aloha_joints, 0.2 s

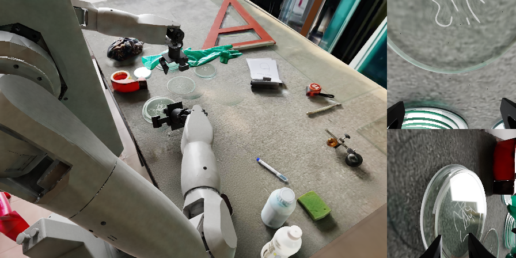R joints -34 -32 74 101 38 32 34, 355 154 66, -22 80 -56, 13 59 79, 24. L joints 30 61 -49 -91 -30 30 81, 522 442 57, -4 16 -99, -99 -11 2, 89. Camera 118 -528 804, 31 57 -76, 88 -47 0
[0.527, 1.063, -0.851, -1.586, -0.523, 0.521, 1.418, 0.98, -0.586, -0.557, 1.288, 1.756, 0.660, 0.553, 0.601, 0.27]

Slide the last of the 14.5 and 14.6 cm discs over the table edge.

[0.543, 1.072, -0.870, -1.589, -0.512, 0.534, 1.410, 1.00, -0.590, -0.575, 1.286, 1.791, 0.642, 0.538, 0.628, 0.28]
